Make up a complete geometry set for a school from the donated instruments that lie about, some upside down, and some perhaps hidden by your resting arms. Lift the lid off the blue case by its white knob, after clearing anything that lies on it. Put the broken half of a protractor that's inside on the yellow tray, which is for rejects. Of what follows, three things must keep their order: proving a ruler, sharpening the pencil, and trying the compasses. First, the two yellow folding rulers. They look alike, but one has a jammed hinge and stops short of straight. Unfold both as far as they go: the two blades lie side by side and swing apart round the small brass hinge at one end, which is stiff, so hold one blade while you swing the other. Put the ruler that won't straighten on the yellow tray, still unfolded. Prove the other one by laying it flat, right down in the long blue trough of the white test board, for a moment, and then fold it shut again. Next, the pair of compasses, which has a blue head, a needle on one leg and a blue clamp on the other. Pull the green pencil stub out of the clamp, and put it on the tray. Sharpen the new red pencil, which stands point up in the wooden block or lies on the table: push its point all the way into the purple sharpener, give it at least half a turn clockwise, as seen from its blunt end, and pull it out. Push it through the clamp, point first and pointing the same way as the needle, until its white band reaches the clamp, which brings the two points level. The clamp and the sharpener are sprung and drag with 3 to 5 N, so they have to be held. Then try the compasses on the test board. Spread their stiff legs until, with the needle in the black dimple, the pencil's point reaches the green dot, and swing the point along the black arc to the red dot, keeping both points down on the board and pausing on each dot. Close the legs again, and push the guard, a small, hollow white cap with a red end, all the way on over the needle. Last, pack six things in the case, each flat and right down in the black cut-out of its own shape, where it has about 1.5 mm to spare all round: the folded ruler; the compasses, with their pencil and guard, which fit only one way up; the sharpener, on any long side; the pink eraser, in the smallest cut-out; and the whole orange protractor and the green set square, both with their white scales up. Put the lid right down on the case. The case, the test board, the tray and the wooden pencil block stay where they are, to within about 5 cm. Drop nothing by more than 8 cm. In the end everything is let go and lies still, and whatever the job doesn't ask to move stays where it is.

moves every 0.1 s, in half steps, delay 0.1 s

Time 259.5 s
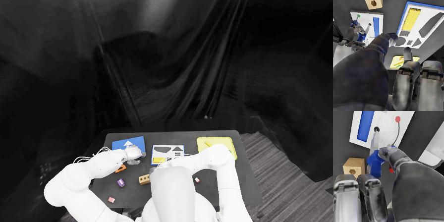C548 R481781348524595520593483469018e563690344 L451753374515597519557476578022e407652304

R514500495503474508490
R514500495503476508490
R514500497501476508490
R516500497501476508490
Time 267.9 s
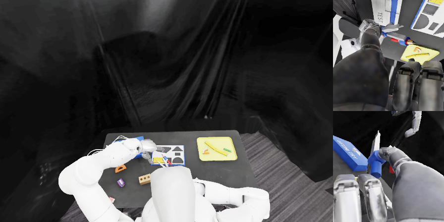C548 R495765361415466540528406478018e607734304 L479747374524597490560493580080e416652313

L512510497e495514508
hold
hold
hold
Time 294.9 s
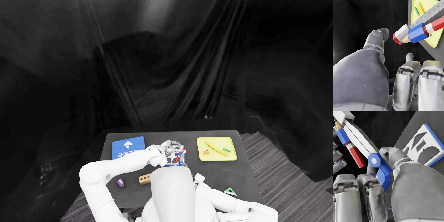C548 R517762370496492600595530506021e611739287 L517741385590543493478557579055e409691323

R521488510511502485490 L485462493449488465500
R525488510512504483490 L487464491443488461500e481502484
R525488510512504481490 L487466493443490463500e485498487
R523488510514502481490 L486464495443488463500
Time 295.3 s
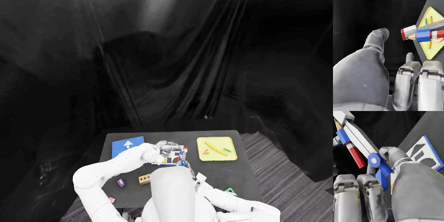C548 R521760371497484599598519507021e613736288 L513733383598517489491585552055e404692319

R521488510514502483490 L487468493443488461500
R517490512512504483490 L487474491443488461500
R515492511512504481490 L487478491443488461500e487504487
R511494509512504481490 L489482491443486461500e489500489
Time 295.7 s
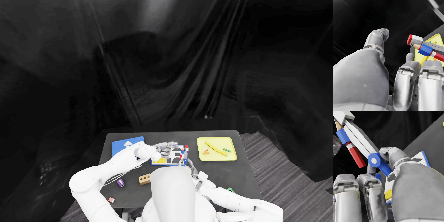C548 R525757374495475597600505506021e615733289 L510726381599484498516598510055e400696316

R509494509512504483490 L489482493445486461500
R505494510514504483490 L487492493445486461500
R501496510514504481490 L487498493443484461500
R497498510512502481490 L487506491443484461500
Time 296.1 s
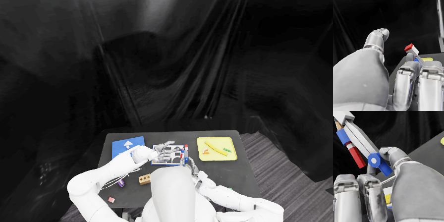C548 R526756375494466594600491503021e616732290 L507723380588458521546584473055e398699312

R495500510512502483490 L487510491445484461500e489518483
R489502509512504483490 L487516491445482461500e489518483
R485502511514504483490 L489520491445480463500
R481504510514504483490 L489530491445480463500
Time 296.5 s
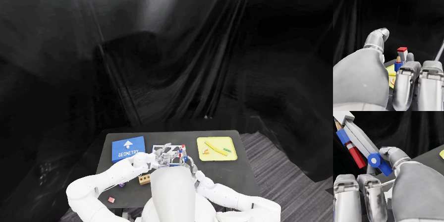C548 R525756377490459591597477500021e614734292 L505725377569450552572549451055e395704308

R479506510512504483490 L487534493445478463500
R475506510512502483490 L487540491443476463500
R473508510512502481490 L487544491445476463500
R471508509512504481490 L487550491445476465500
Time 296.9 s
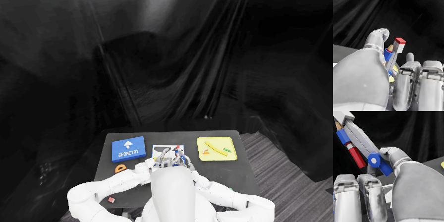C548 R520758379486452587593464495021e609737295 L502733375544462581589504454055e394711304

R469508509514504483490 L487552489445476465500
R467510507514502483490 L489554489445476467500
R467510507512502483490 L489556489443474467500
R481504506507502491490 L495532493468486481500
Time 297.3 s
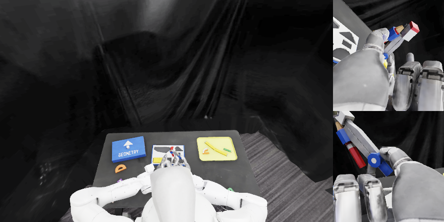C548 R513760381481446582587452489021e604740299 L499744373520493598591464479055e395718301

R496500504 L500508498494498497500
hold
Le501508494
Le501508494
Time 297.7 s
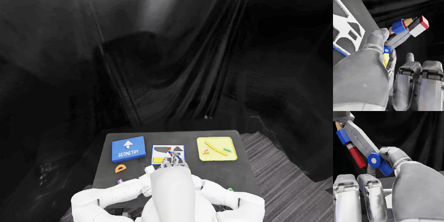C548 R511760381480445581586450487021e602741300 L499747373516500599590459485055e395720300

hold
hold
hold
hold
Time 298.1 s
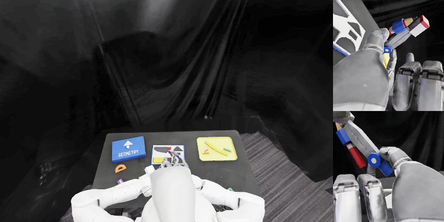C548 R511760382480445581586450487021e602741300 L499747373516500599590459485055e395720300

hold
hold
hold
L503502516
L505504533
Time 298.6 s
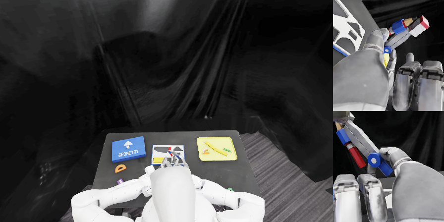C548 R511760382480445581586450487021e602741300 L499747373516500599590459485055e396721300

L505500535
L505498531e514526499
L506498523e513532491
L505504514
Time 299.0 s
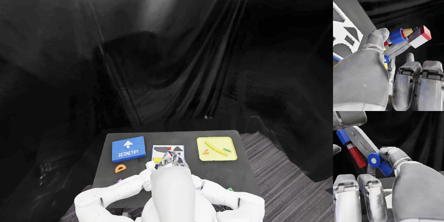C548 R511760382480445581586450487021e602741300 L500747380516500599590459485055e398724301

L501502510
L501500506
Le505516490
Le503514490
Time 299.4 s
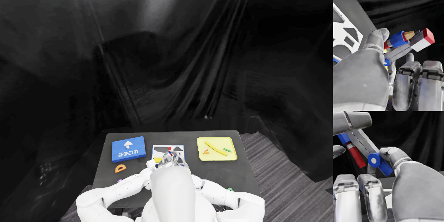C548 R511760382480445581586450487021e602741300 L500747382516500599590459485055e399726301

hold
hold
hold
hold
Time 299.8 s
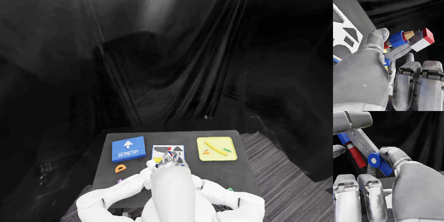C548 R511760382480445581586450487021e602741300 L500748382516500599590459485055e399727300

hold
L500500500500500500460
L500500500500500500460
L500500500500500500463
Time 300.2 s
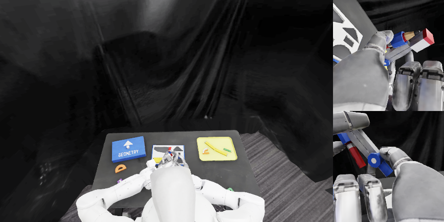C548 R511760382480445581586450487021e602741300 L500747382516500599590459485040e399727300

L500500500500500500463
L500500500500500500463
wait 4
R500500500500500500518
R500500500500500500518
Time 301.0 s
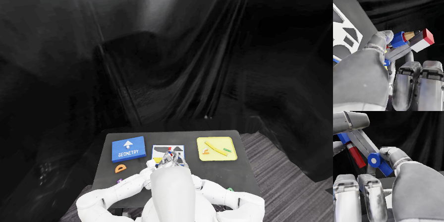C548 R511760382480445581586450487021e602741300 L500747382516500599590459485040e400727300

R500500500500500500513
hold
hold
hold
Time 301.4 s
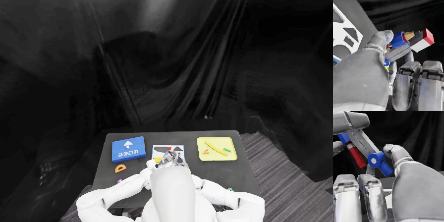C548 R511760382480445581586450487033e602742300 L500747382516500599590459485040e400727300

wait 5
R503510484
R507520470
R507526465
R509524465 Le503518486
R514506477493496505500 L498496498520500524490e501508492
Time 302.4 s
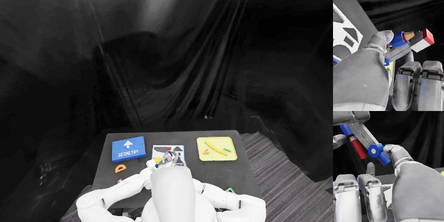C548 R512764376480444581586450487033e604742297 L500747383516500599590459485040e399727300

R519490490489492509500 L498496496538502550490
R521484494489492509500 L498488502543502556490
R521484494489492511500 L498488502543500556490
R518486496489492511500 L498490500543500556490
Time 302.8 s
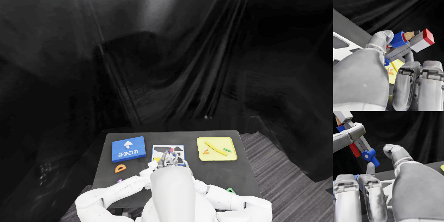C548 R516762373479449584589455495033e609738295 L500746382521480596597497478040e399725301

R518486496489492509500 L496490500543500556490
R517486493491492509500 L496492502543498558490
R517486493491490511500 L498492502541498558490
R513486493489490511500 L500492500541498556490
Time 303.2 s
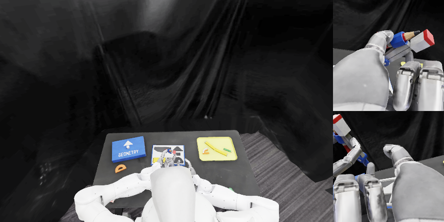C548 R520759372478454586593463504033e614733293 L500745382535462586587546485040e398720304

R513486493489492509500 L498494502543496556490
R510488495489492509500 L498496502545496556490e504478520
R507490495489492511500 L498496500545498554490e506480519
R505490494491492511500 L498496502545496554490
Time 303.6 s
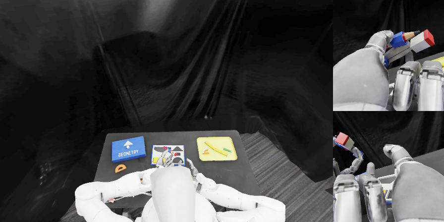C548 R522756371475460588595471513033e618728292 L499744381552455572559580507040e399716308

R503490494491490509500 L498500502545496554490
R501492492489490511500 L500500500545496552490
R499492494489492511500 L500500502547496552490
R495492493489492509500 L500504500549498553490e502540480
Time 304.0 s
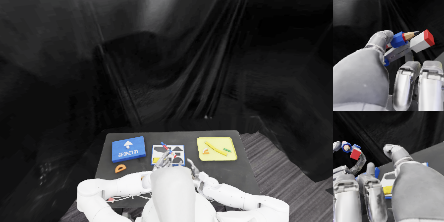C548 R523755369472465589596480522033e620725291 L499745381570458558522590538040e400714310

R493492493489492511500 L498508500547498552490
R491494493489492511500 L496510500548498550490
R489496493491490511500 L498508500550500549490e503522488
R484496495491490511500 L498512500550500549490
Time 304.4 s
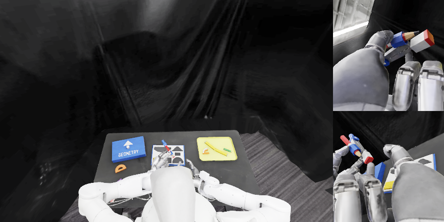C548 R521753368470470590595488528033e621724291 L499747381583469546492575565039e401719308

R482498494489492509500 L498512500552502549490
R480498494489492511500 L498510500552504549490
R480498494489490511500 L498512500552506547490
R478498494489490511500 L500512500554508547490
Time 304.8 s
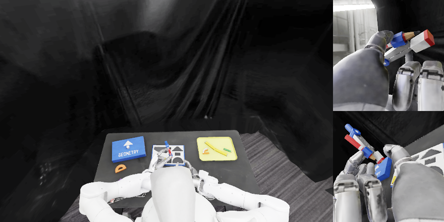C548 R517753366465475590593500536033e620725292 L498752380594492534470532590039e402719309

R476498494491492511500 L500514500554508547490
R475500492491492511500 L502514500552512547490
R475502492489492511500 L502516498552514547490
R474502494489492511500 L502514500552514545490e505492509
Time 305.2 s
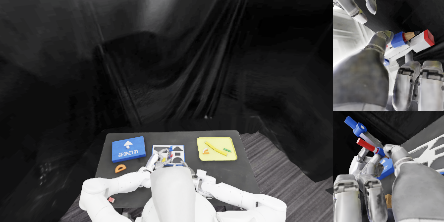C548 R512753365461479590590510541033e618728293 L498756380595516527475485596039e403715313

R472502493489490511500 L502514498552516545490e503492506
R484500497493494505500 L500508498528510525490
R496498500 L506494501508502503490
L506496499
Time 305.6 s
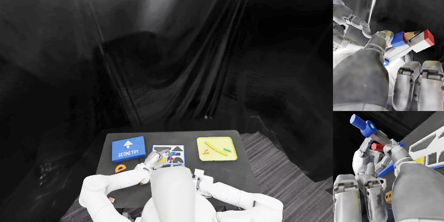C548 R508753364458482589588518545033e616730294 L497759380591533526491455589039e404712315

L504496496
L504494496
L504494498
L504496498
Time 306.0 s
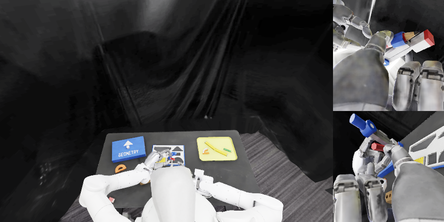C548 R508753364458482589588518545033e616730294 L498759380591533526491455589039e404712315

hold
hold
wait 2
R495500512504496500494
R490500525508494501494
